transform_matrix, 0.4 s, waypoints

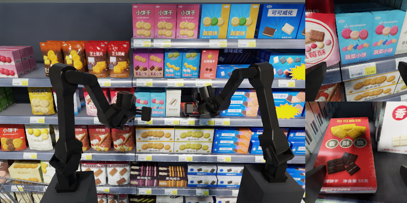R 474 -207 37, 87 7 -49, 4 -100 -7, 86. L 354 133 109, 93 -29 -24, -30 -95 -1, 86. Camera -554 105 538, 92 -5 -39, -6 -100 0
right matrix: 0.497 0.044 0.867 0.474 -0.040 -0.997 0.073 -0.207 0.867 -0.071 -0.494 0.037; gripper: 0.086
left matrix: 0.229 -0.299 0.926 0.354 -0.084 -0.954 -0.287 0.133 0.970 -0.012 -0.244 0.109; gripper: 0.086

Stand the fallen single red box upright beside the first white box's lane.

right matrix: 0.494 0.002 0.869 0.487 -0.054 -0.998 0.033 -0.188 0.868 -0.064 -0.493 0.035
